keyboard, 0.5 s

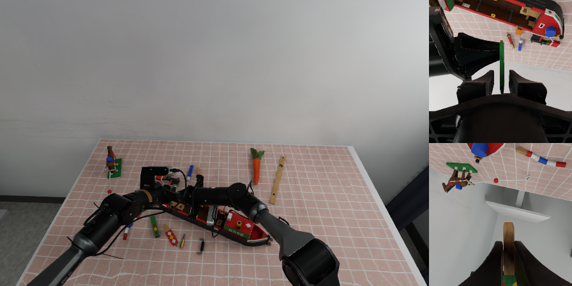R -124 682 419, -87 41 26, -16 26 -95, 8. L -148 628 410, 33 67 66, -94 24 23, 22. Camera 890, 0 71 70, 100 0 0

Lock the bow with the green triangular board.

R> x8 L> x22
